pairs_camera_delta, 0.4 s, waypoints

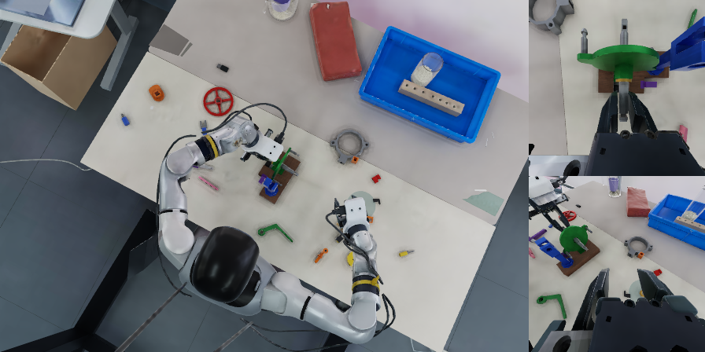R 212 64 1323, -17 -69 70, 98 -20 4, 40. L 10 -54 1419, 42 38 83, -52 85 -13, 12. Camera 1468, 0 -17 -98

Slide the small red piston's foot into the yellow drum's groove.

R: position x=+51 y=-53 z=+7 rotation rx=-1.0 ry=+3.6 rz=+22.8 grip=+1 | L: position x=+0 y=+1 z=+0 rotation rx=+0.0 ry=+0.0 rz=+0.1 grip=-12
